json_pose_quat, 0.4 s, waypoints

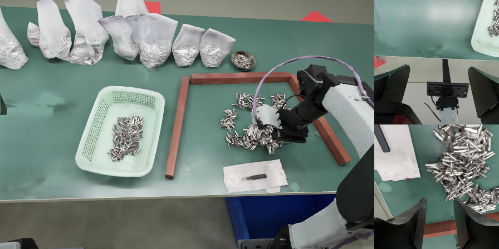R 314 -363 105, 4 19 -98, 100 -2 4, 39. L 271 356 317, 46 2 -89, 1 -100 -1, 87. Camera 2 3 736, 48 -10 -87, -5 -99 9
{"right": {"position": [0.314, -0.363, 0.105], "rotation": [0.053, -0.708, -0.699, -0.082], "gripper": 0.039}, "left": {"position": [0.271, 0.356, 0.317], "rotation": [0.008, -0.971, -0.004, -0.239], "gripper": 0.087}}

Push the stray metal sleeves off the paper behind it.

{"right": {"position": [0.287, -0.377, 0.151], "rotation": [0.147, -0.709, -0.674, -0.147], "gripper": 0.045}}
